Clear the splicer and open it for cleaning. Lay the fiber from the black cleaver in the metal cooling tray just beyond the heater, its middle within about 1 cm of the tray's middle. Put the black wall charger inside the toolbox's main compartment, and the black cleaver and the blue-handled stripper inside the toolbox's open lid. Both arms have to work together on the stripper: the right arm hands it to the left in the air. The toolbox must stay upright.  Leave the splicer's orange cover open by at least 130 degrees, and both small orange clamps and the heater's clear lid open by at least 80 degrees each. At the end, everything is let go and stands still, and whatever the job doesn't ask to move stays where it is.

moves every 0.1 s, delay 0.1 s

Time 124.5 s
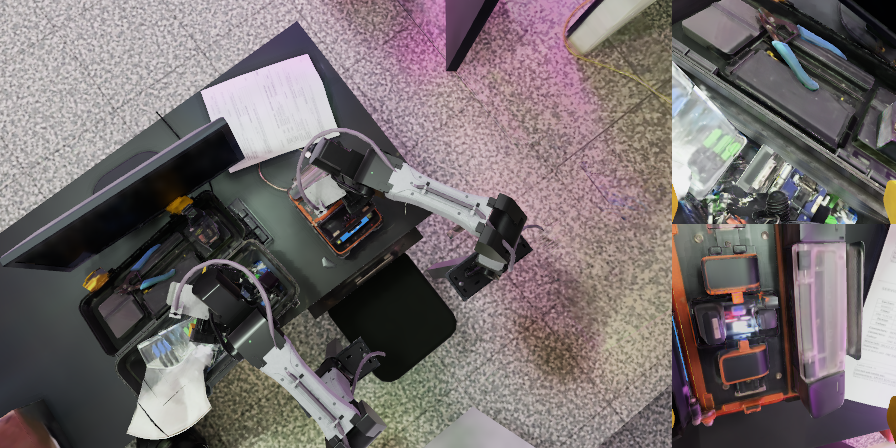C584 R501821304471595511443473578094 L434796239438577512520501598093

R498517504
R498515504
R498512503
R497509503
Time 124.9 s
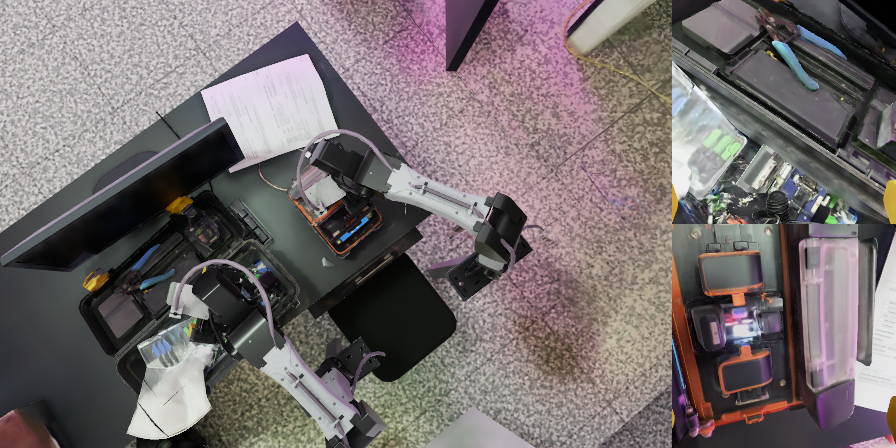C584 R501824305471595511443474578094 L434796239438577512520501598093

R497509503
R497508503
R497508503
R498507503
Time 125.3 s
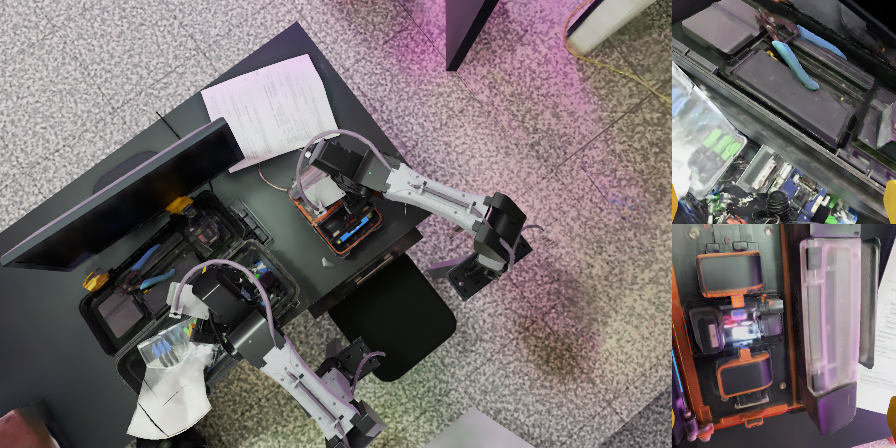C584 R501825305472595511443474578094 L434796239438577512520501598093

R498503502
hold
hold
hold
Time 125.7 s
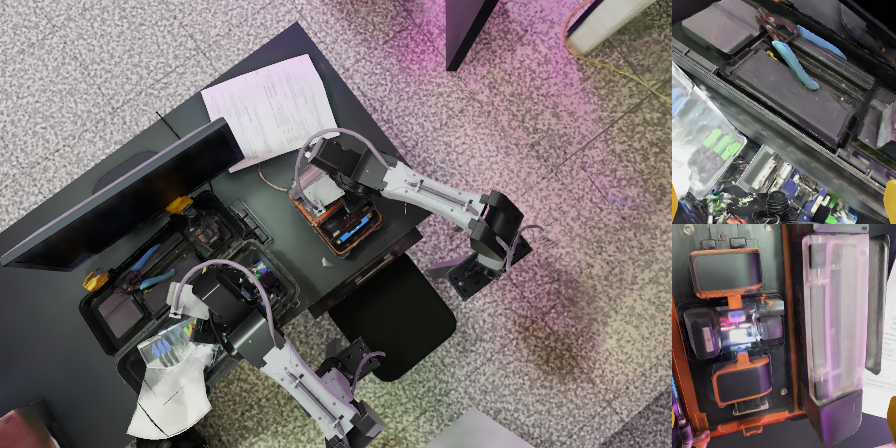C584 R501827305472596510442475578094 L434796239438577512520501598093

R499502501
R499504502
R500508501
R501512500500499499500
R502514500
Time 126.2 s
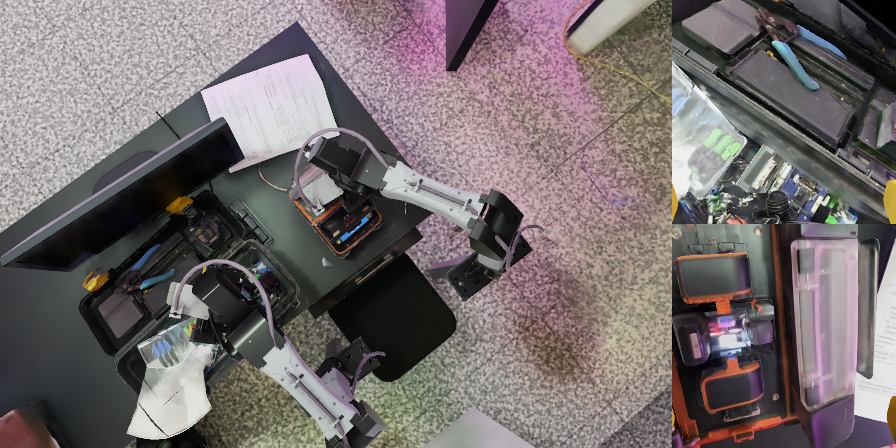C584 R499827306471595511443474578094 L434796239438577512520501598093

R502513500
R502509499
R503505499
R502503499
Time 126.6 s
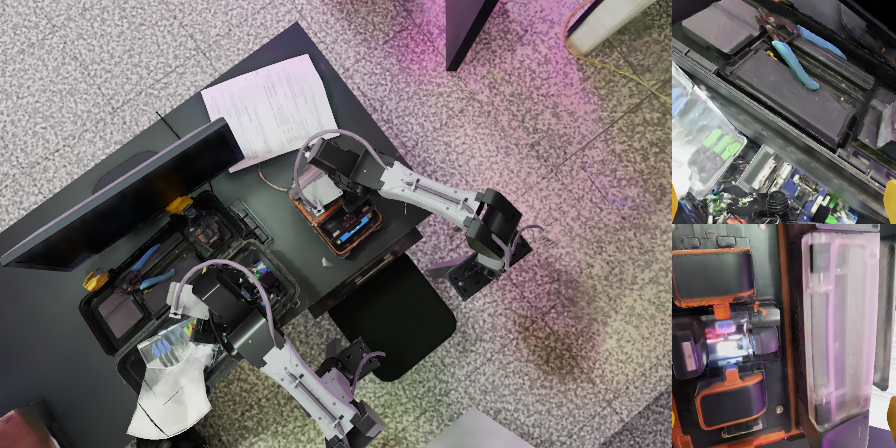C584 R499830306471595510442474577094 L434796239438577512520501598093

R502502499
R501504500
R500506502
R498507504
R497507505
R495504506
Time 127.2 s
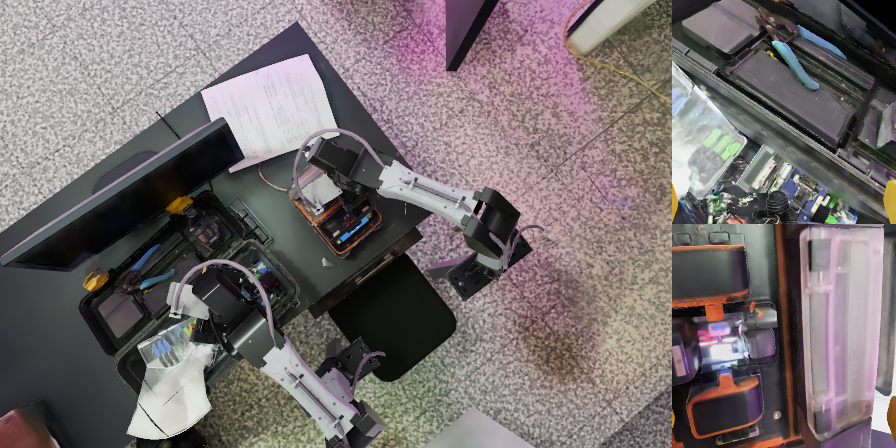C584 R499832307472595510442475577094 L434796239438577512520501598093

R493500508
R492500509
R492499509
R494500507
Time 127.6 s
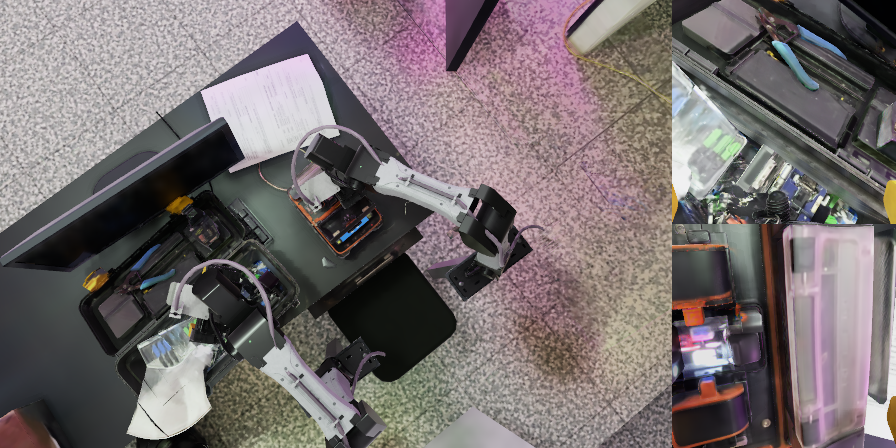C584 R498832308471595509442475577094 L434796239438577512520501598093

R496500506
R498500504
R498500504
R497497505
R497495506
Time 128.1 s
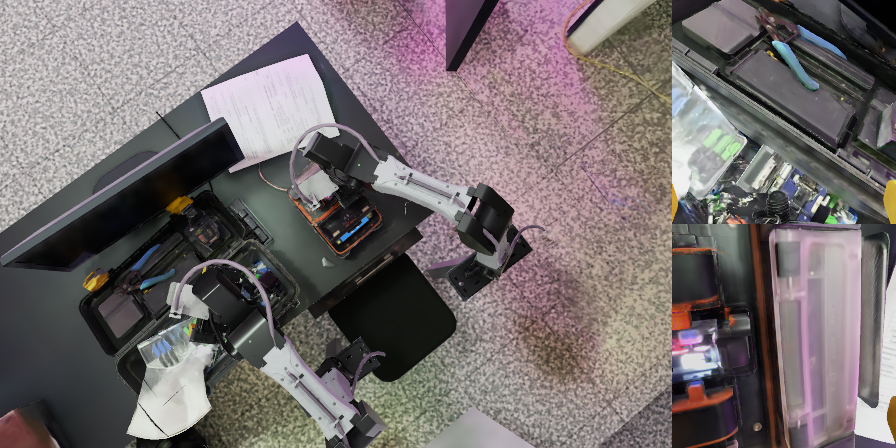C584 R497833309471595509442475577094 L434796239438577512520501598093

R496492507
R495488508
R494486510
R492483511503501503500
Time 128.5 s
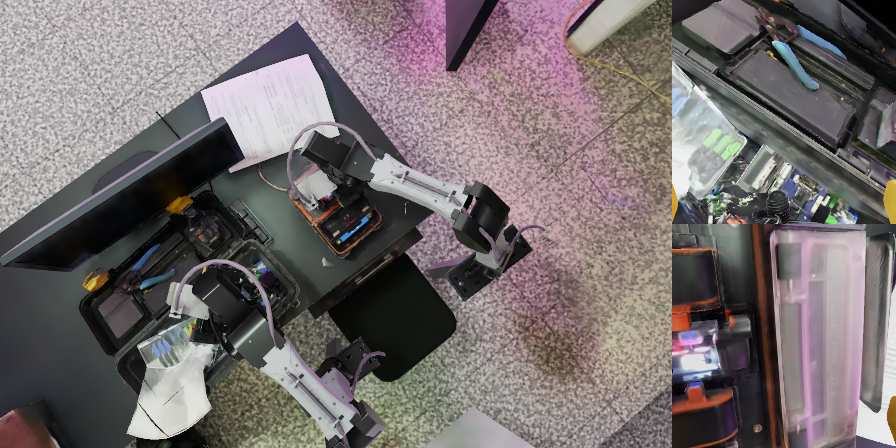C584 R497833309474596507440478577094 L434796239438577512520501598093

R493483511503501503500
R493484511504501504500
R493485511504502504500
R494486510504502504500
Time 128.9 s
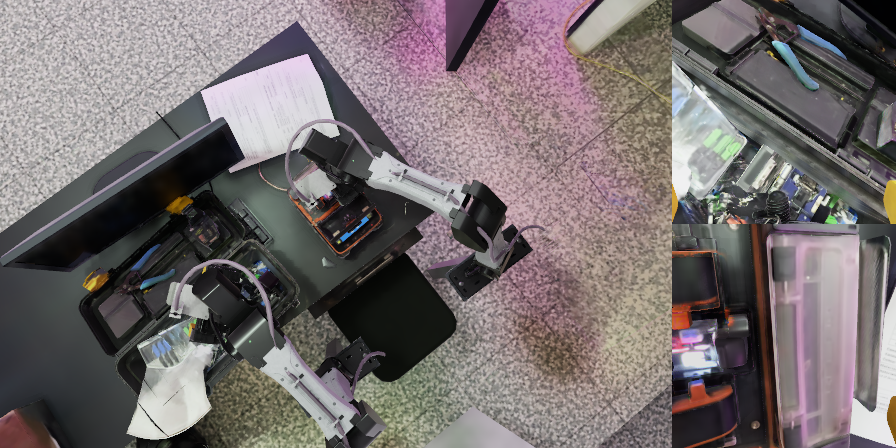C584 R497832309475597506440480577094 L434796239438577512520501598093

R492485512504502504500
R491485514504502504500
R490487515504502503500
R492492512
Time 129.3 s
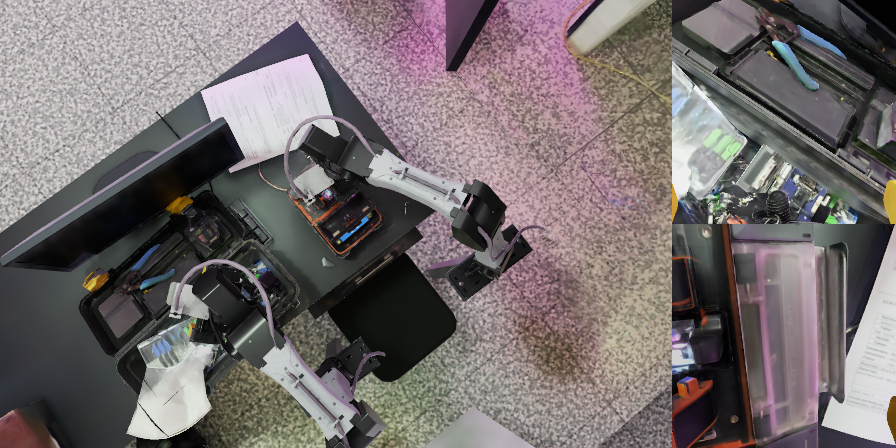C584 R495829311472596508441476577094 L434796239438577512520501598093

R494495508
R496496507
R497495506
R498495506
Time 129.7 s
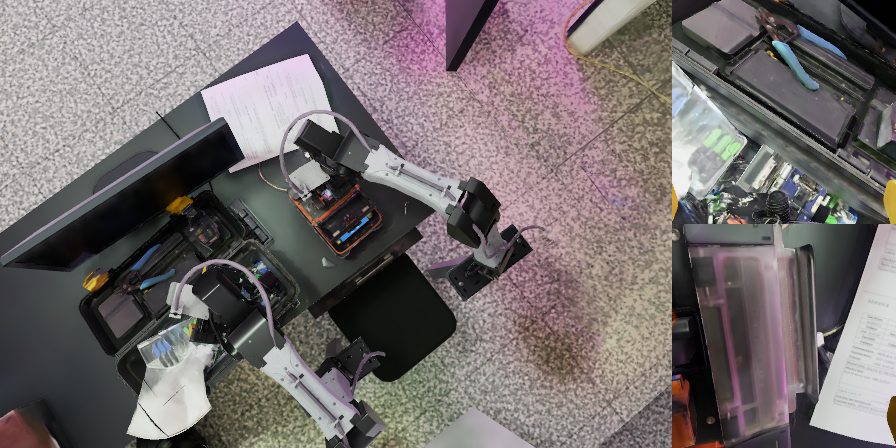C584 R493829313472596508441477578094 L434796239438577512520501598093

R498495506
R498495505
R499489504
R500484503
R501477500
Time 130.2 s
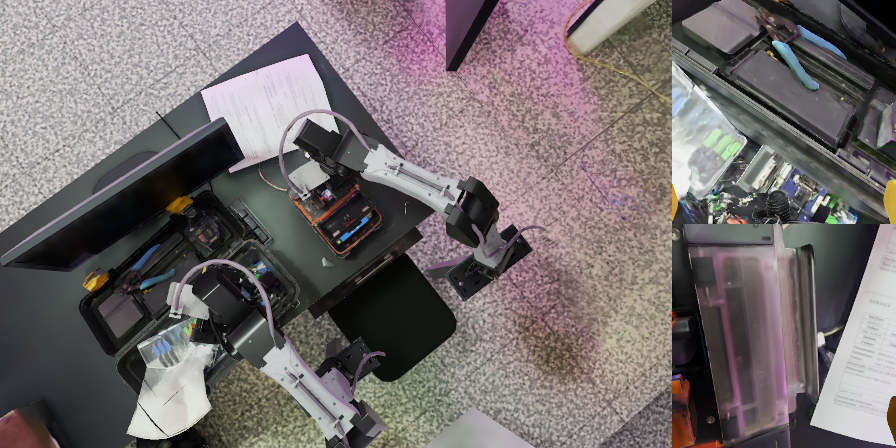C584 R493828313473596507441477578094 L434796239438577512520501598093

R502474497
R499478485
R496483472
R495486464
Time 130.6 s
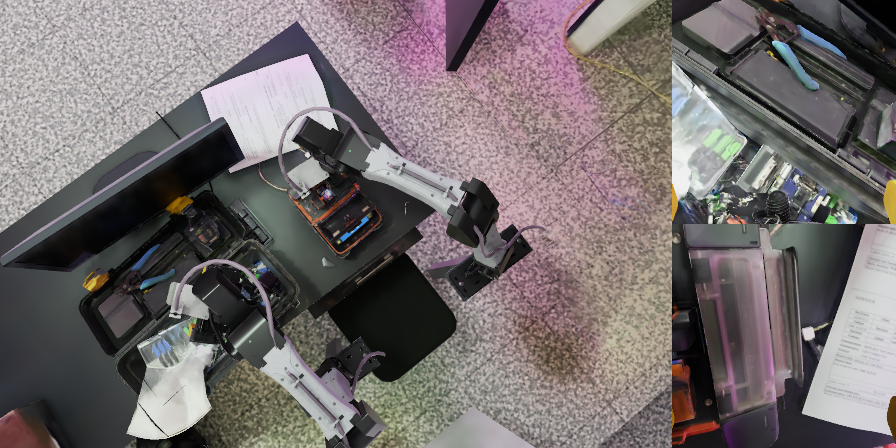C584 R492824313473596509442476578094 L434796239438577512520501598093

R495485461
R500486468
R504492476
R506498480
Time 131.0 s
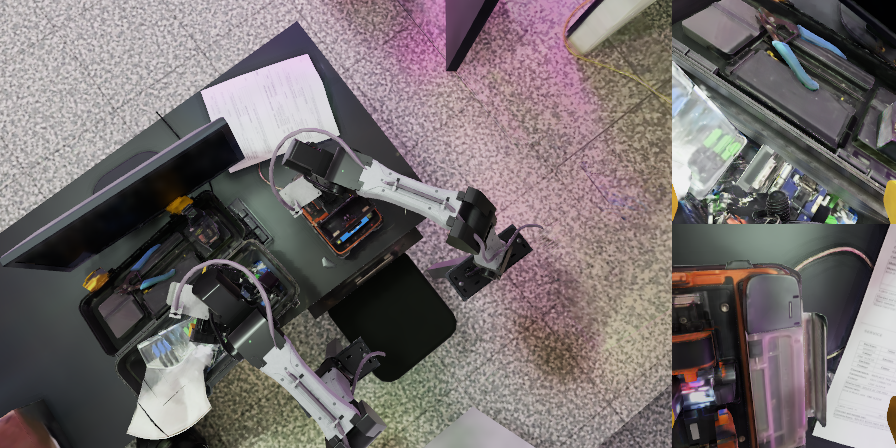C584 R488823304472596509440475576094 L434796239438577512520501598093

R506501482
R506500483
R506497485
R505496487
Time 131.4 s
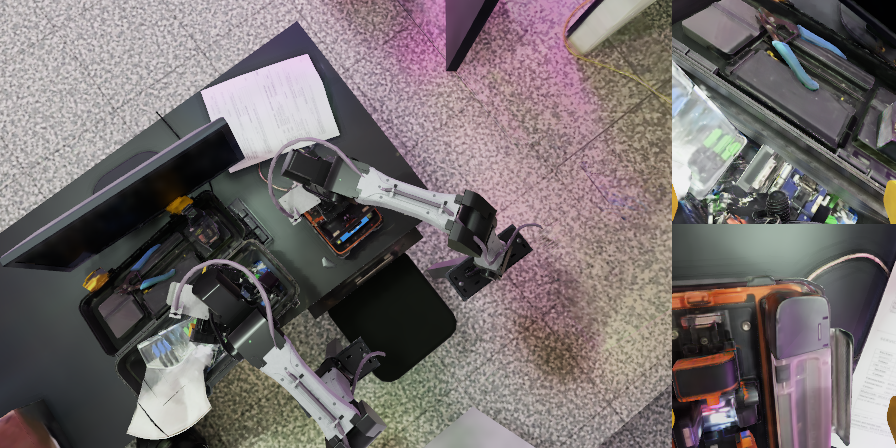C584 R488826300473596509441476577094 L434796239438577512520501598093

R506497488
R506498488
R507497489
R506494489
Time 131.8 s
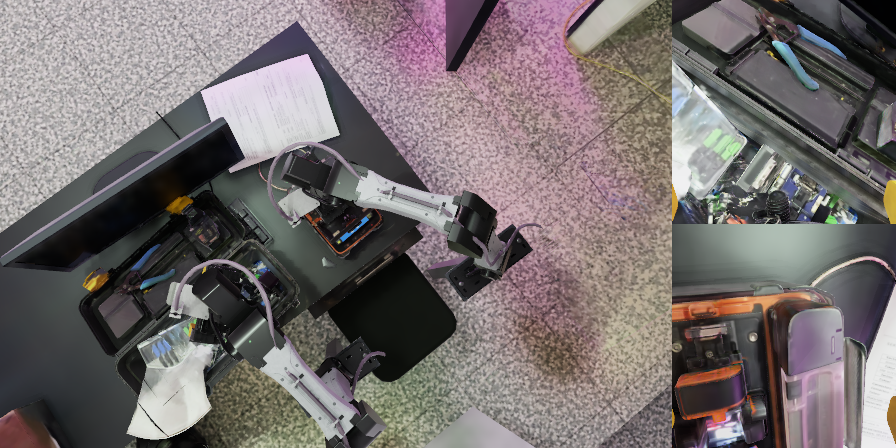C584 R488828299473596509442476577094 L434796239438577512520501598093

R506492490
R506491491
R506491491
R506491491
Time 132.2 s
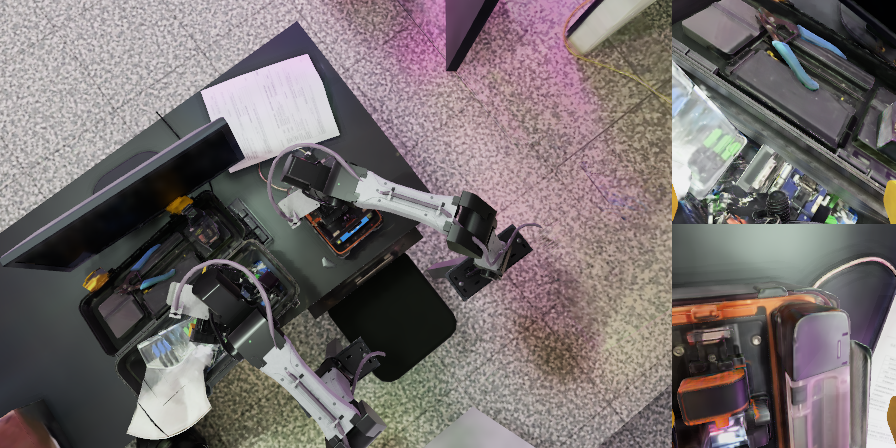C584 R488829299473596509442476578094 L434796239438577512520501598093

R505492493
R503495496
R503500499
R502502499
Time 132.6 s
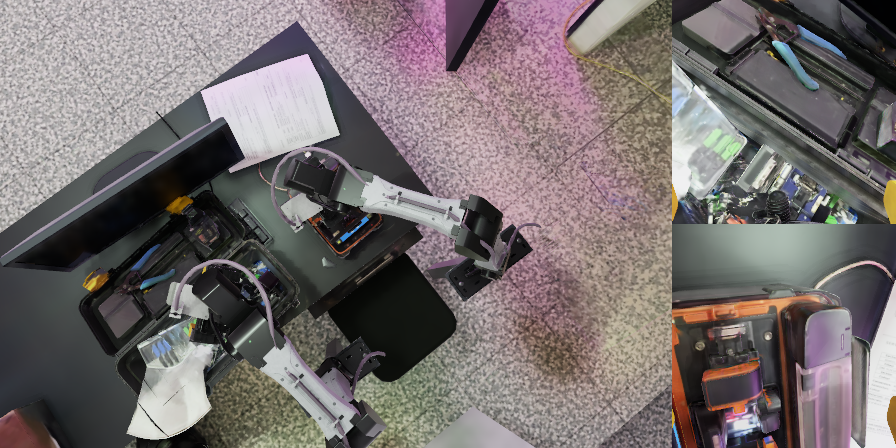C584 R489826297471595510442474577094 L434796239438577512520501598093

R501502499
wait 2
R500503500
R500506500
R500509501
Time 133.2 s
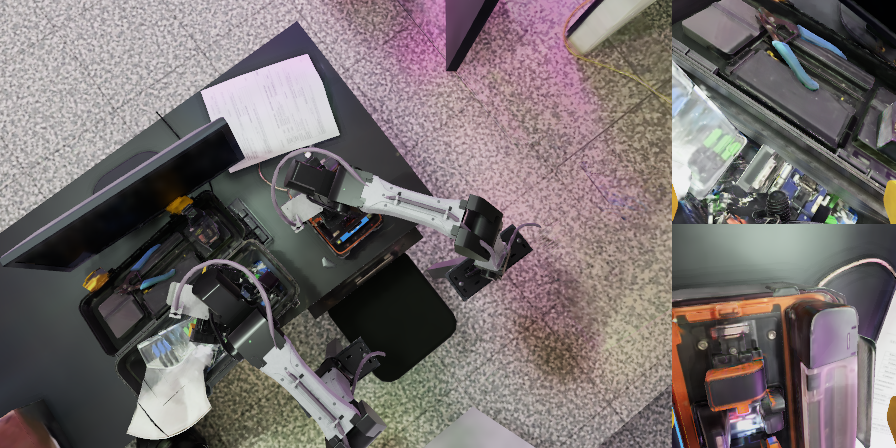C584 R489827297472596510442475578094 L434796239438577512520501598093

R498511502
R498510502
R499510502
R499508501
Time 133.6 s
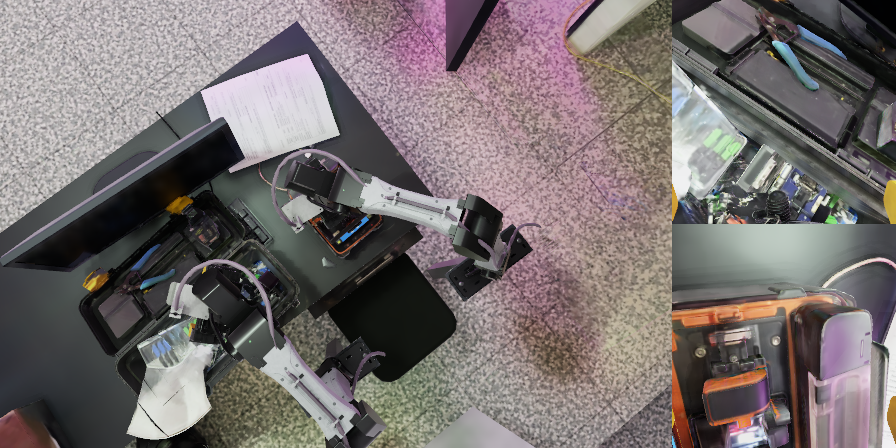C584 R489829297472595510442475578094 L434796239438577512520501598093

R500506501
R499504502
R499503502
R497505503
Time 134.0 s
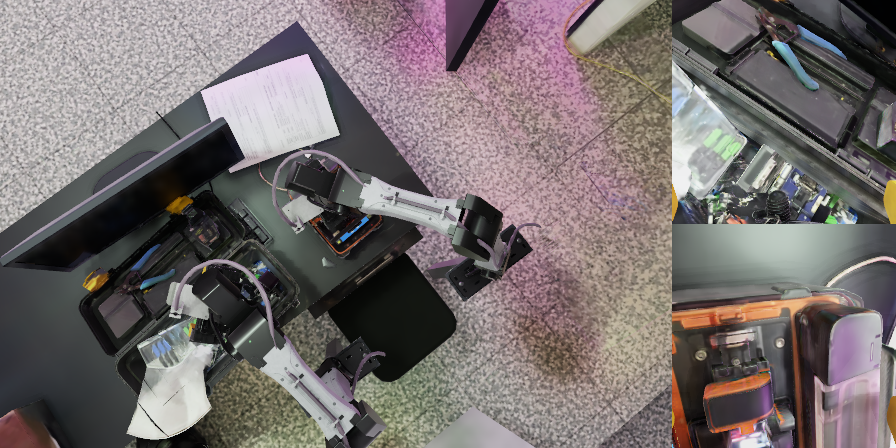C584 R490831297472595510442475578094 L434796239438577512520501598093

R496507504
R495508506
R495510508
R493510510
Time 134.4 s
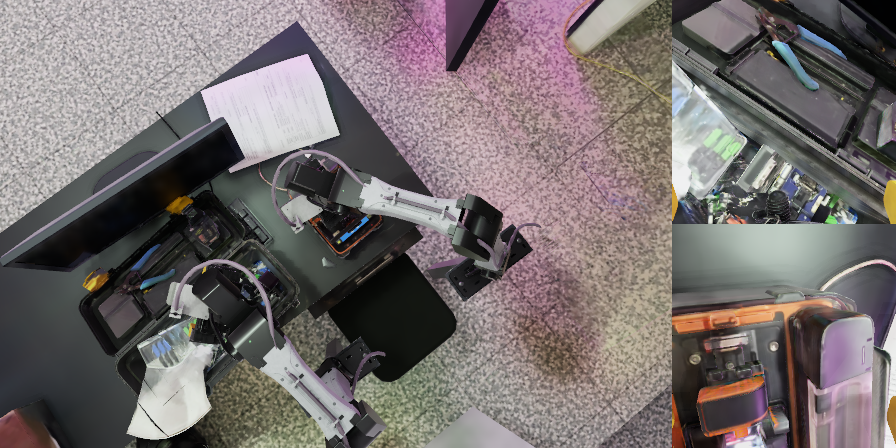C584 R489830297471595511443474578094 L434796239438577512520501598093

R491509511
R489508512
R489504513
R491503510
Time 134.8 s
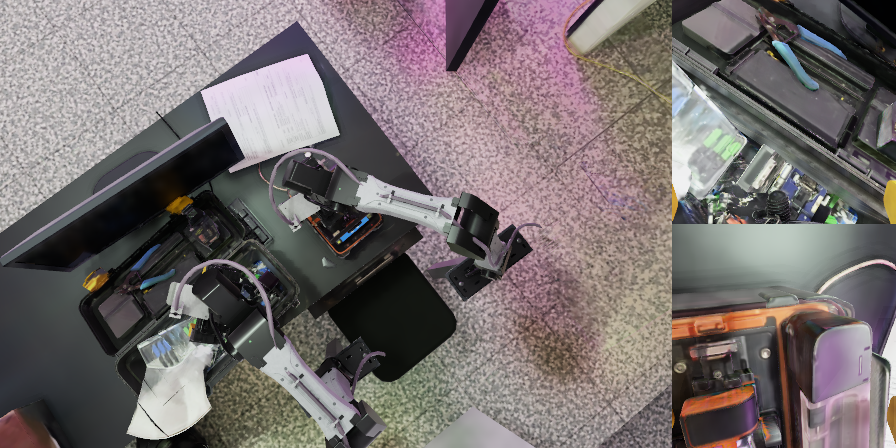C584 R487832298471595511442474578094 L434796239438577512520501598093

R494504508
R495505507
R496505506
R495503507
R494501508
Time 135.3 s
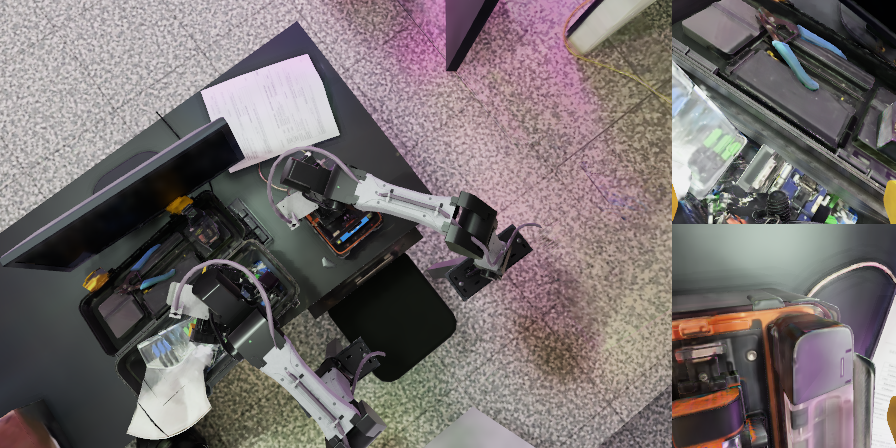C584 R486831299471595511442474577094 L434796239438577512520501598093

R494498508
R493494509
R492492511
R491492512
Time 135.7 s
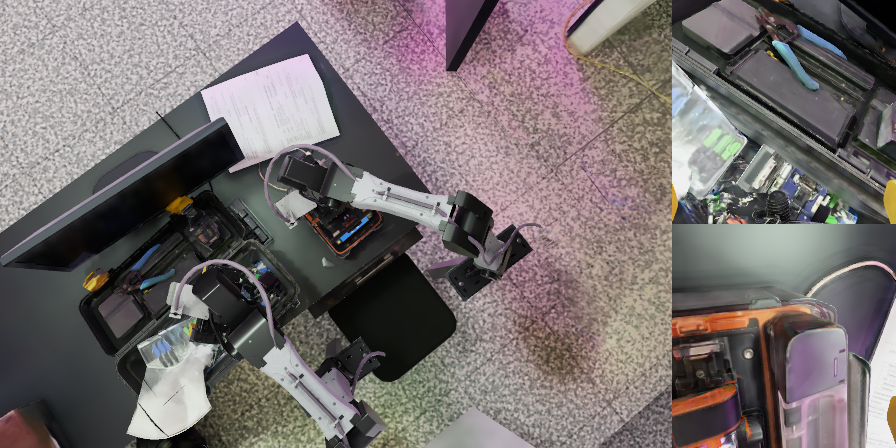C584 R486830300473596510441475577094 L434796239438577512520501598093

R493496510
R496501507
R498504504
R497504504
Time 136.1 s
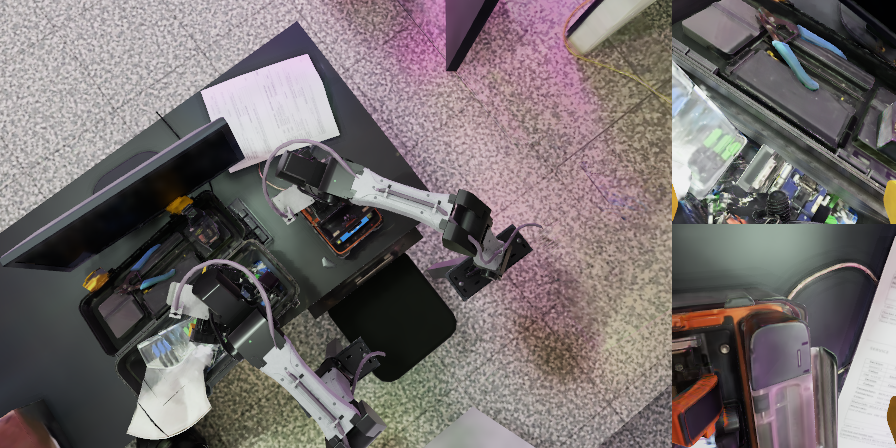C584 R485828301471595511442474577094 L434796239438577512520501598093

R496504506
R494503508
R493502509
R492499510
R492499509
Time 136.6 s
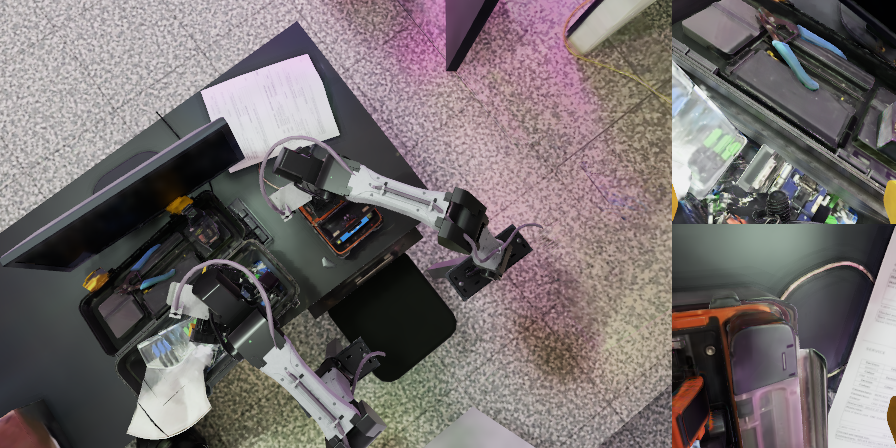C584 R483828303472595511442474577094 L434796239438577512520501598093

R493499509
R495500506
R496500505
R496500505
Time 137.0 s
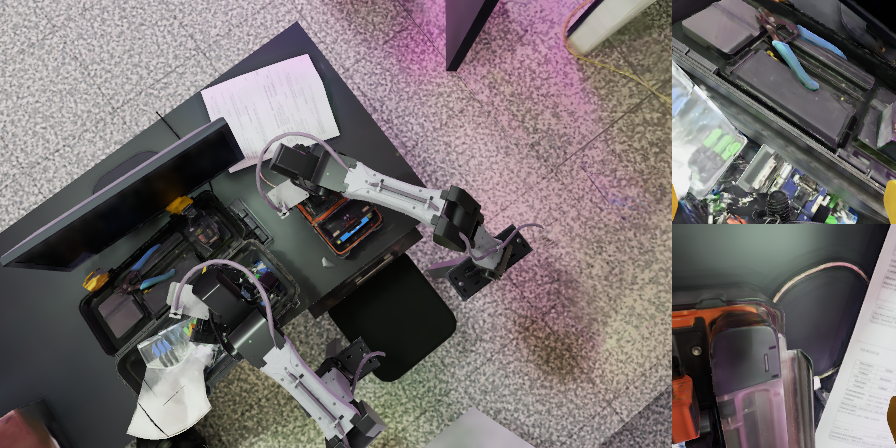C584 R482827304473596510442475577094 L434796239438577512520501598093

R496500505
R497495504
R498490503
R500483501499500502500
R503479499498499501500
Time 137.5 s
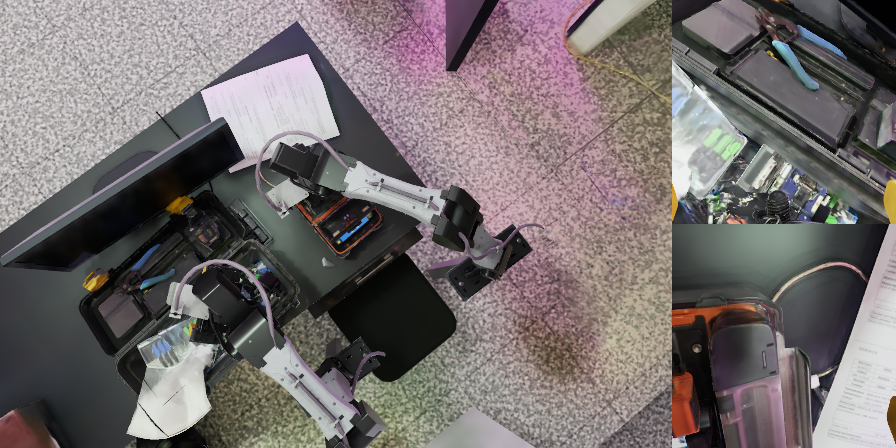C584 R482826304473596510441476577094 L434796239438577512520501598093

R512485496492498498500
R517491493488497497500
R512497493489497498500
R508503493489496499500
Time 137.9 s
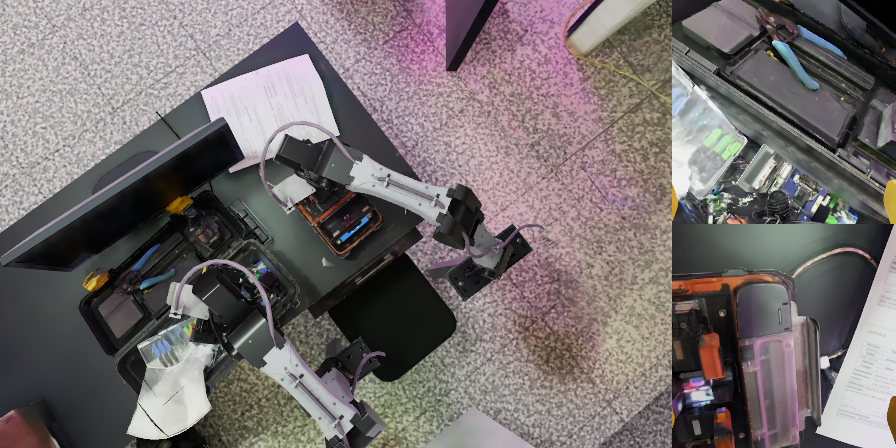C584 R487822305477597504441483579094 L434796239438577512520501598093

R506506491490496499500
R507509492490496498500
R507510492491497498500
R506511493491497498500
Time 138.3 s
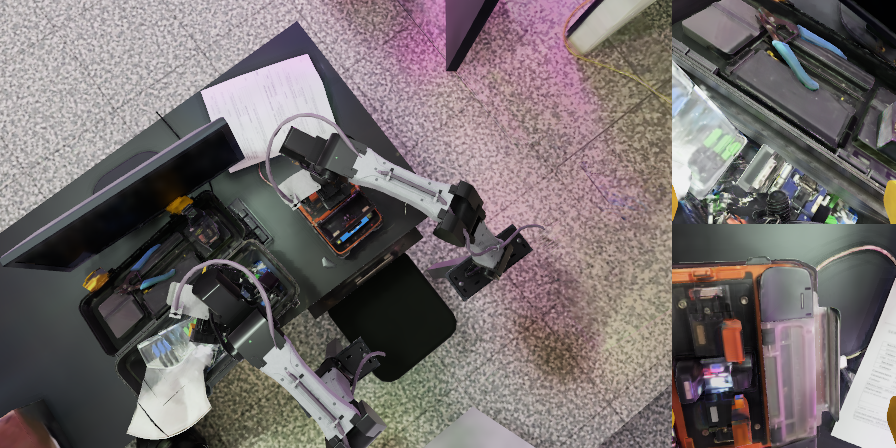C584 R490822304478598496439489578094 L434796239438577512520501598093

R507513492491497497500
R508515492491498496500
R509516492492498496500
R508514492493498497500
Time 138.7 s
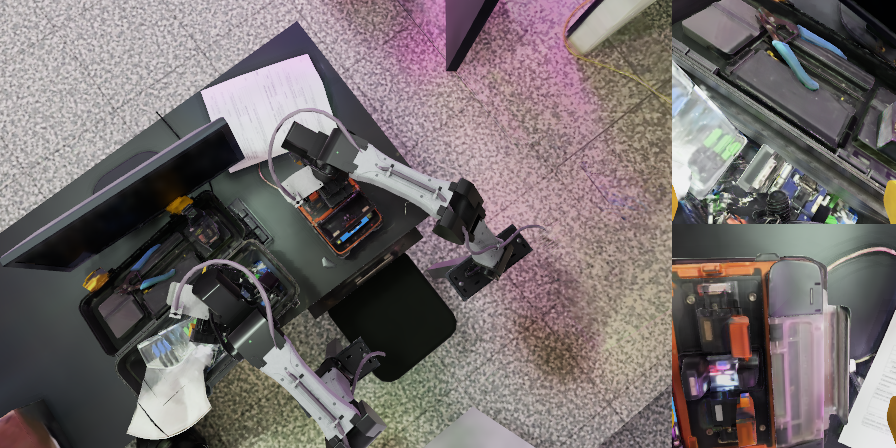C584 R491823304479597492438493578094 L434796239438577512520501598093

R507513492494498497500
R506510492495499497500
R505509492495499497500
R505509493495499497500
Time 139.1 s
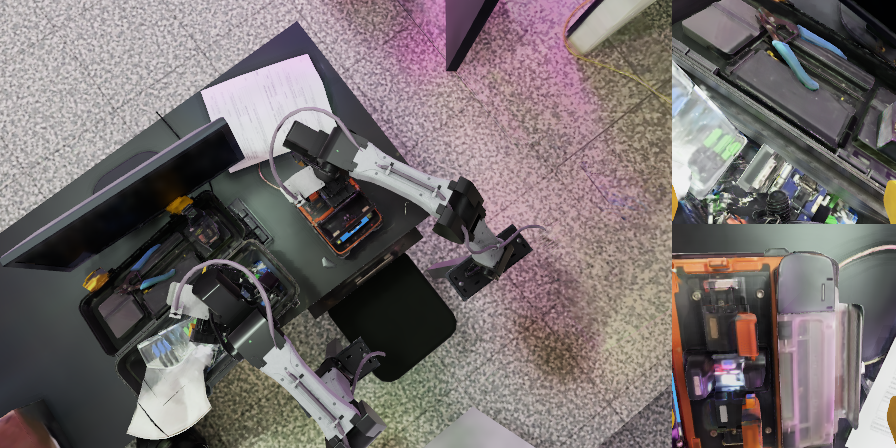C584 R492824304480597490437495578094 L434796239438577512520501598093

R504509493496499498500
R503508494496499498500
R503505496497500498500
R501502498
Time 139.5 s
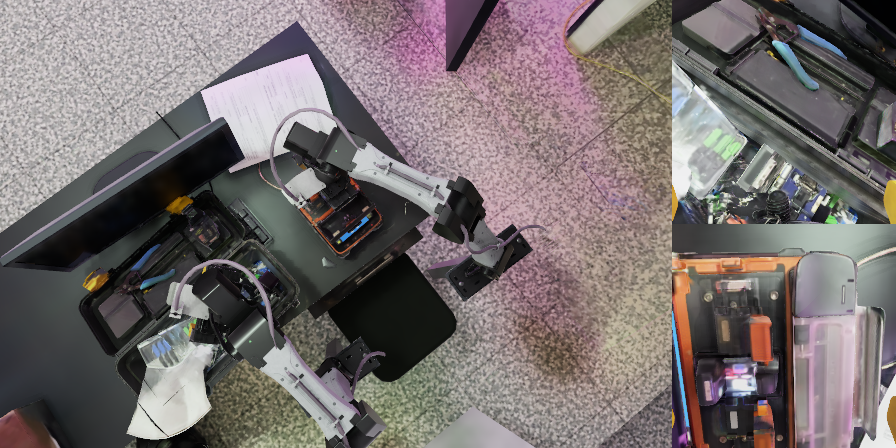C584 R493826302481597486437499577094 L434796239438577512520501598093

hold
hold
hold
R501504500
R501507500
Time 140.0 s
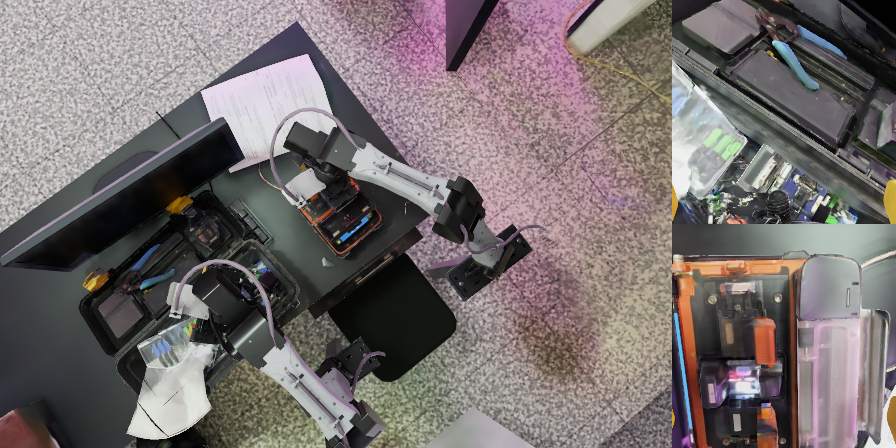C584 R493826302482597485436500577094 L434796239438577512520501598093

R502511499
R500512500
R501509500
R500505500
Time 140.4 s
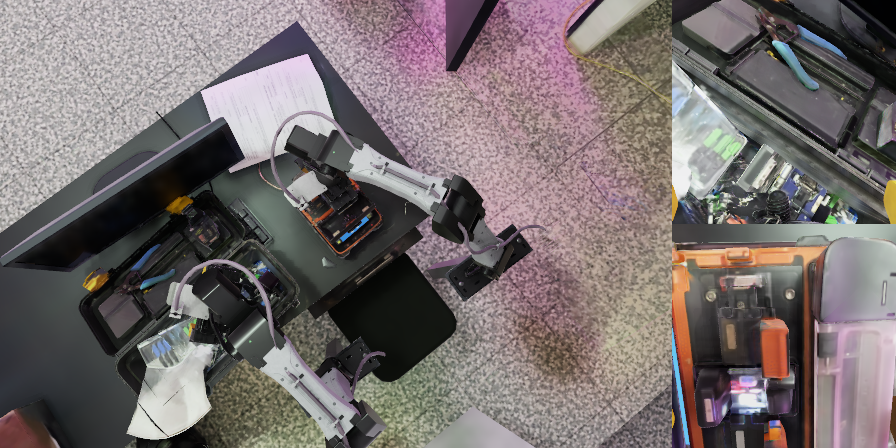C584 R494832301485597484437503577094 L434796239438577512520501598093

R499498501502500503500
R498494501502500503500
R500493500502500503500
R501493498502500503500
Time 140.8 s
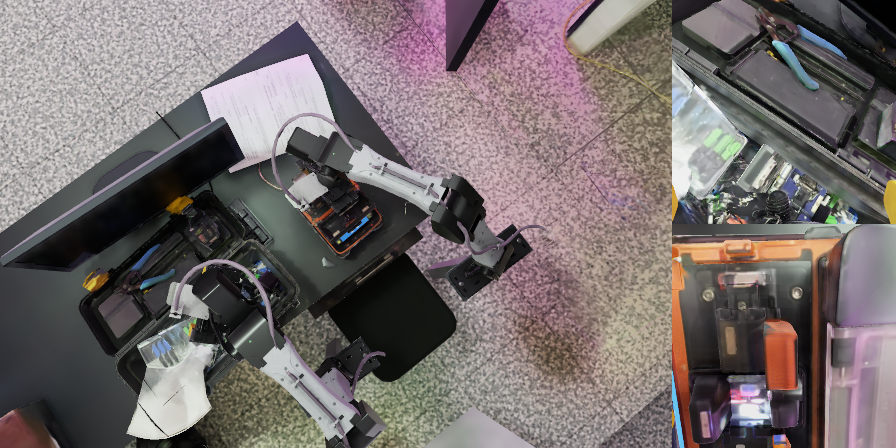C584 R495834301485597483437503577094 L434796239438577512520501598093

R503493496502500503500
R505493494
R504493494
R503492495
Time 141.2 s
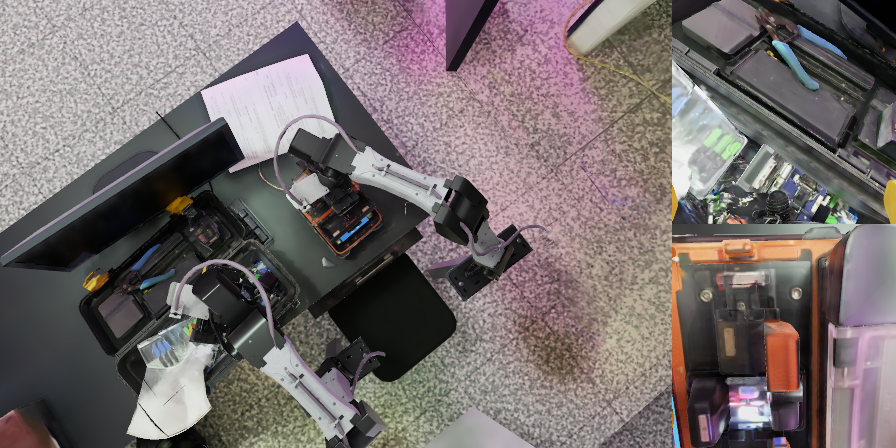C584 R495834301482597485436501577094 L434796239438577512520501598093

R503492496
R504492496
R504489496
R504486496
R504482497
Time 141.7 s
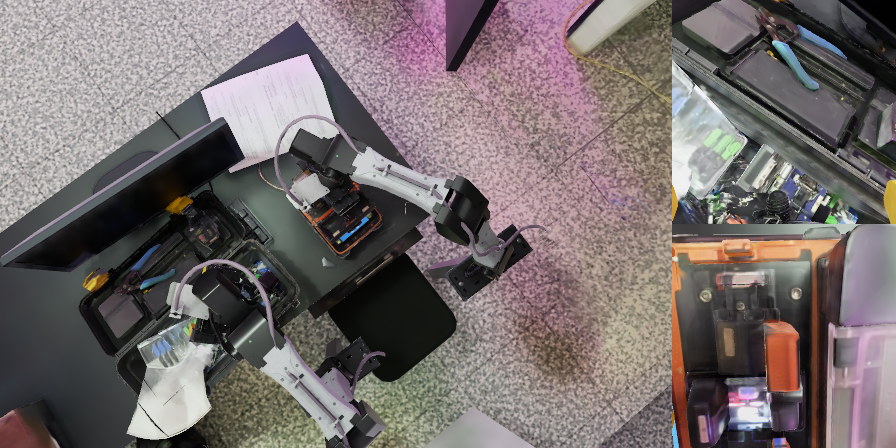C584 R495834301482597485436500577094 L434796239438577512520501598093

R504479497
R504476496
R503473496
R503476495
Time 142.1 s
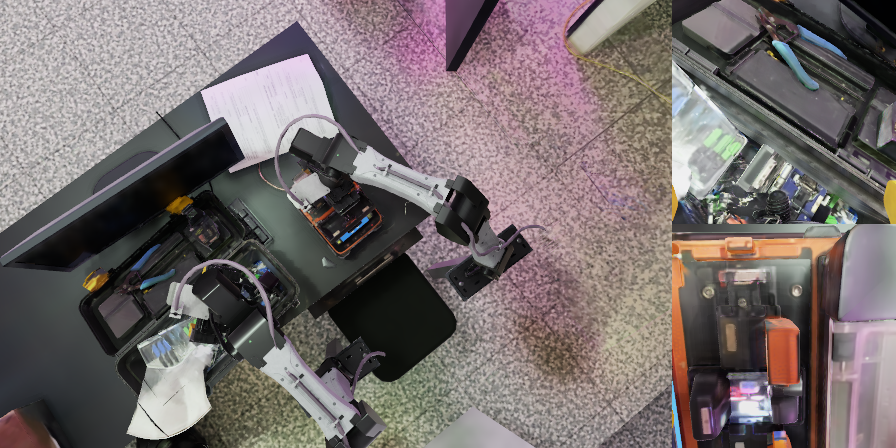C584 R495833301482597485436500577094 L434796239438577512520501598093

R502479495
R502481495
R502481495
R502482495
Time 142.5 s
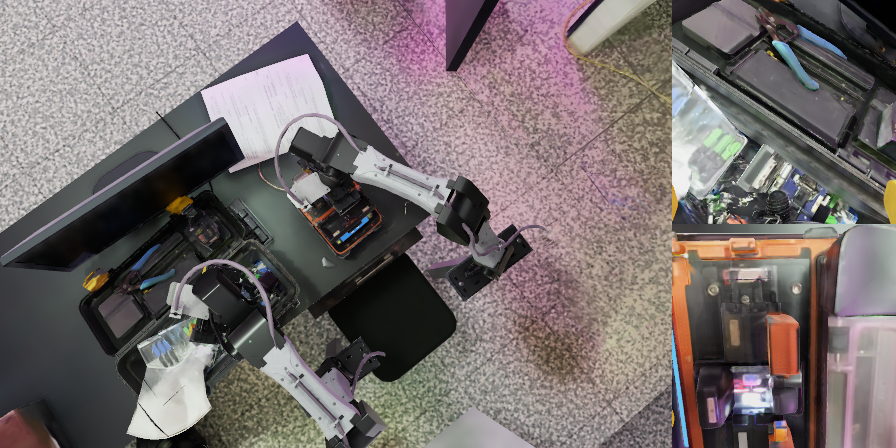C584 R495832301483597485436500577094 L434796239438577512520501598093

R502482495
R503480494
R504478492
R505477490
R506475489
R507474486
R508475484
R508476482499499503500
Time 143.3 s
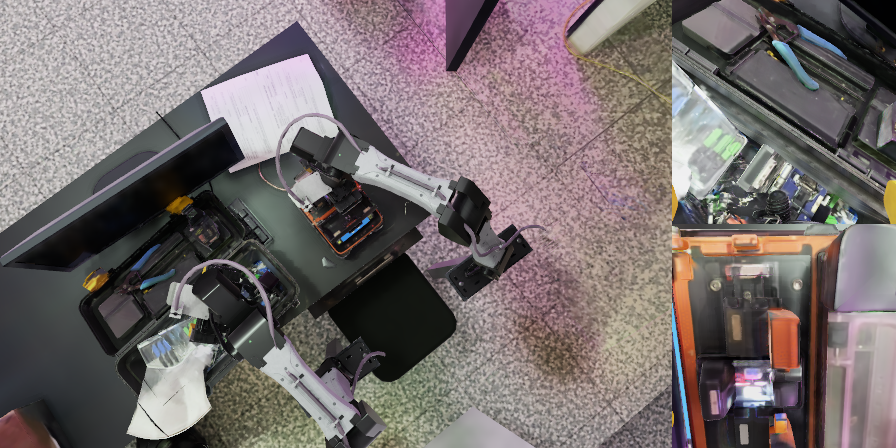C584 R497831301484598487437500578095 L434796239438577512520501598093

R508478479499499503500
R504485481498498502500
R497494491
R497498497
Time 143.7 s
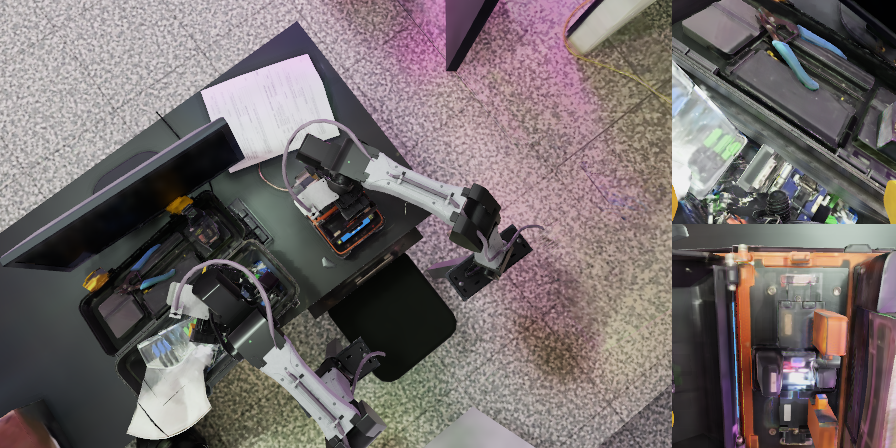C584 R500825296483598485437501577095 L434796239438577512520501598093

R497498498
R497498498
R497498498
R496497500
R495496502
R492494504
R490492507
R488489509
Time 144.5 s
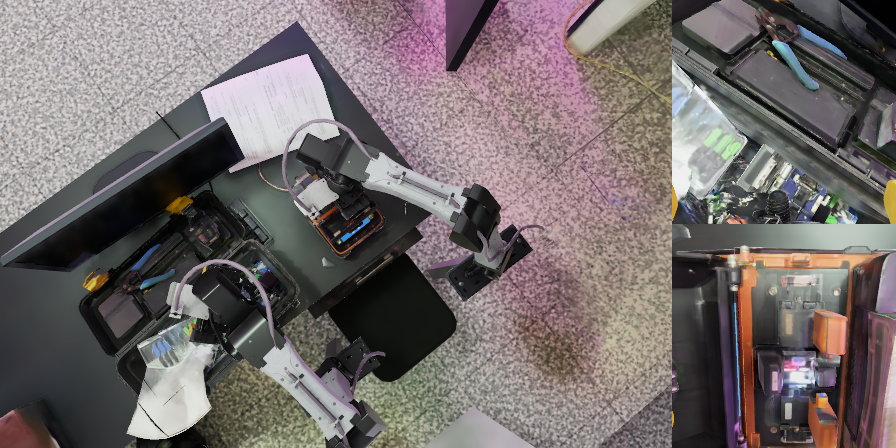C584 R500824296483597485437501577095 L434796239438577512520501598093

R487490511
R490490510
R492489509
R495489507
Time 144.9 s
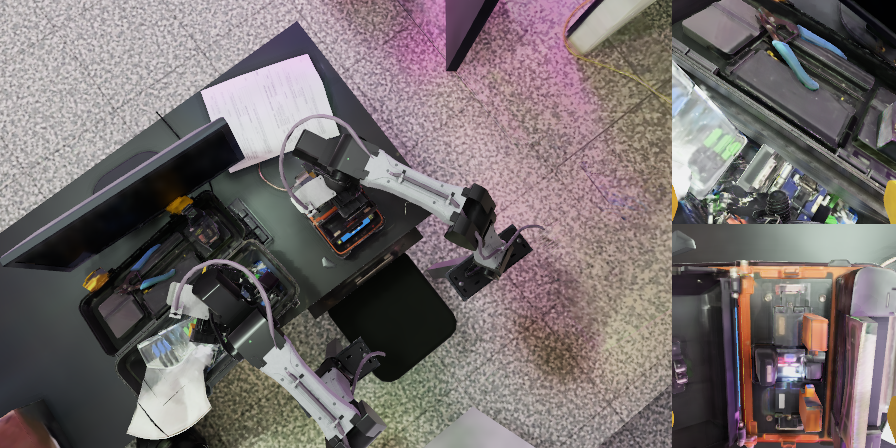C584 R498819296483597484437501577095 L434796239438577512520501598093

R495491505
R495497506
R494499506
R494501506
